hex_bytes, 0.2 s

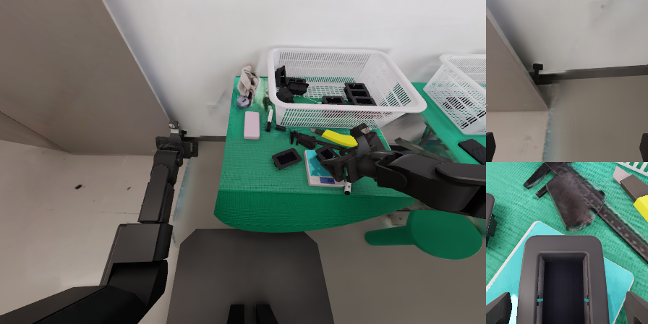R 280 407 244, -32 72 62, 88 -1 47, 76. L -250 509 388, -10 54 84, 99 17 1, 99. Base. Camera 460, 0 87 50, 100 0 0

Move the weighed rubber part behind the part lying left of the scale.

80F7ED83280B8037F83D6800800800800800800026800800800
